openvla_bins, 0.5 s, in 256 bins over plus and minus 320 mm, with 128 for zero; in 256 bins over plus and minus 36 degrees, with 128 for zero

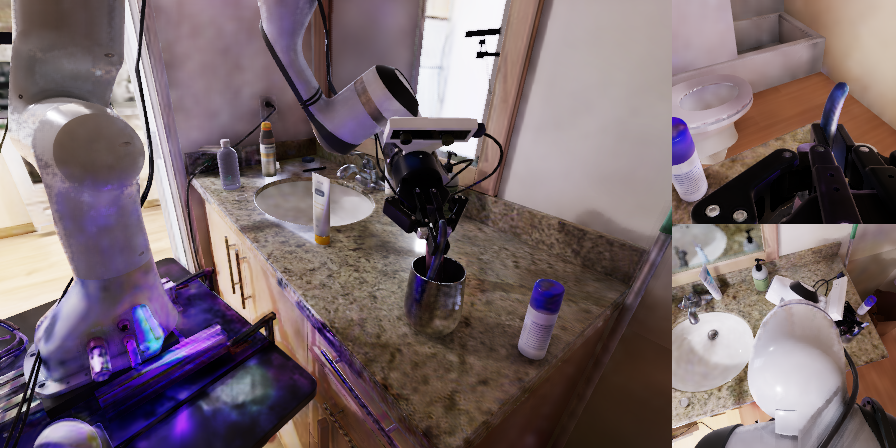R 142 28 458, 6 76 -65, -100 2 -7, 12. Camera 387, 1 -90 -44

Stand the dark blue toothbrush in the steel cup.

128 128 128 128 128 128 0
